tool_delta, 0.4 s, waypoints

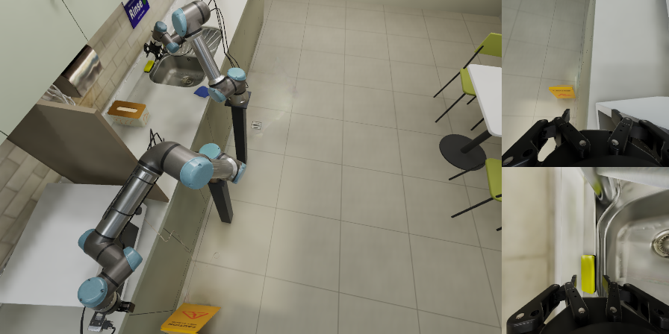R -751 1211 1614, -52 85 10, 83 53 -16, 58. L -527 1108 -21, -19 97 -16, -98 -17 12, 87. Camera 1293, 0 87 49, 100 0 0

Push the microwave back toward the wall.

R500500500500501500499 L502508496500500500501
